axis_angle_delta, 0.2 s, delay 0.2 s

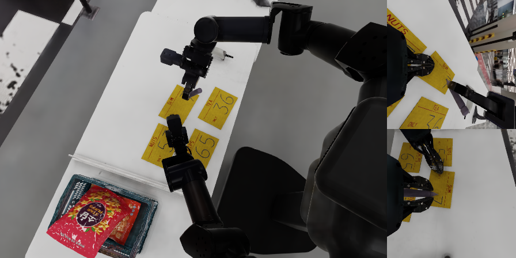R 447 -282 61, 10 18 -98, -4 -98 -18, 21. L 477 -171 21, 43 -67 -61, -84 -54 -1, 0. Camera 287 123 1044, 9 -26 -96, -95 -32 0

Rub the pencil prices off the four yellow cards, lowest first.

right position: 1.7 -0.7 -1.2; rotation: -0.02 0.61 -0.79 0.3; gripper: 0.0
left position: -0.2 0.4 -0.6; rotation: 0.68 0.68 0.28 1.0
